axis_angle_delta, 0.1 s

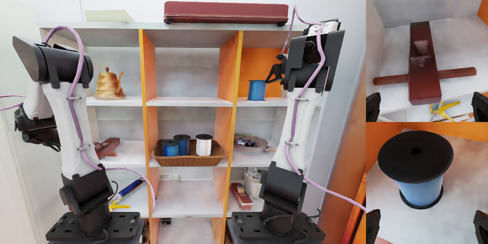R 395 -408 691, 78 32 -54, 34 -94 -6, 90. L 311 452 442, 89 -13 -45, -17 -98 -6, 87. Camera -299 13 676, 97 -1 -24, -1 -100 1

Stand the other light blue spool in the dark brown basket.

right position: 1.6 1.7 0.0; rotation: -0.36 0.00 -0.93 5.3
left rotation: 0.79 0.52 0.32 0.1; gripper: 8.7
